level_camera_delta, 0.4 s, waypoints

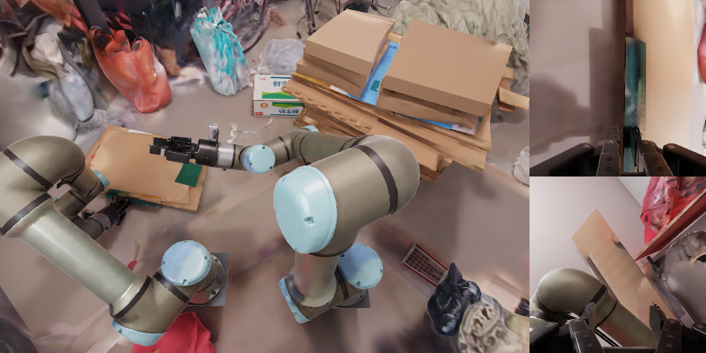R -293 698 483, -96 -27 -1, -17 56 81, 60. L -549 1159 517, 15 65 75, 12 -76 63, 14. Camera 1202, 1 87 49, 100 -1 0

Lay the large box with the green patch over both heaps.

R503649510418519502501 L502449510485500504486
